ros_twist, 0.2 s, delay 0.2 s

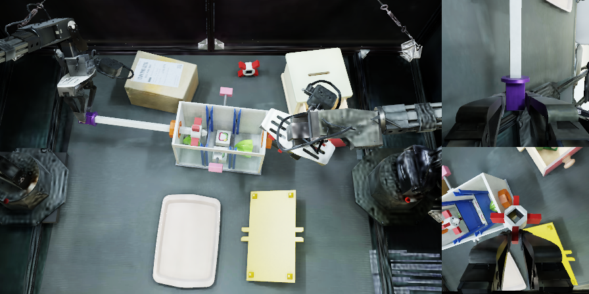R 38 -165 210, 24 10 -97, -49 -85 -21, 9. L 161 316 109, -65 -10 -75, -76 9 65, 24. Camera -308 -24 1066, 37 0 -93, 0 -100 0

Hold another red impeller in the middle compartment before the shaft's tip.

right_twist: {linear: {x: 0.101, y: 0.175, z: -0.021}, angular: {x: 0.89, y: 0.77, z: -1.31}}
right_gripper: {position: 0.000}
left_twist: {linear: {x: -0.003, y: 0.001, z: 0.001}, angular: {x: 0.01, y: -0.02, z: -0.03}}
left_gripper: {position: 0.000}
